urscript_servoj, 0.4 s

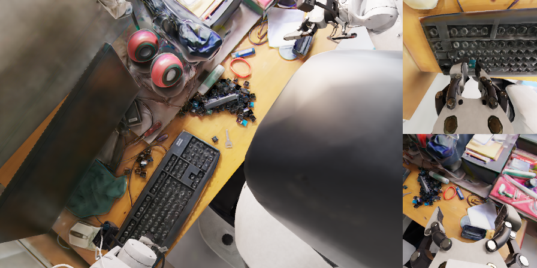R joints -130 -69 149 -121 -31 -50 48, 256 -455 167, 77 29 -57, 36 -93 1, 120. L joints -39 -64 91 -126 -68 11 7, 245 310 43, 7 1 -100, 3 -100 -1, 13. Camera 202 71 1008, 8 -13 -99, -83 -55 0
servoj([-2.2760, -1.1994, 2.6020, -2.1146, -0.5329, -0.8748, 0.8382]) # right
rq_move(0) # right
servoj([-0.6760, -1.1232, 1.5965, -2.1918, -1.1939, 0.1974, 0.1229]) # left
rq_move(227) # left

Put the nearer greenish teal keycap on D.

servoj([-0.6491, -1.1239, 1.5861, -2.1735, -1.1929, 0.1972, 0.1308]) # left
rq_move(240) # left
